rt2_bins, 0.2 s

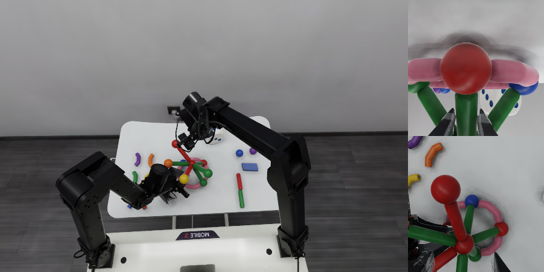R 343 3 201, 14 32 -94, 61 -77 -17, 46. L 280 37 56, 53 -59 -61, 75 66 0, 17. Camera -101 -23 925, 54 -2 -84, -5 -100 -1

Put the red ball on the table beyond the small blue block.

0 140 148 124 131 126 134 111 128 128 128 128 128 128 255
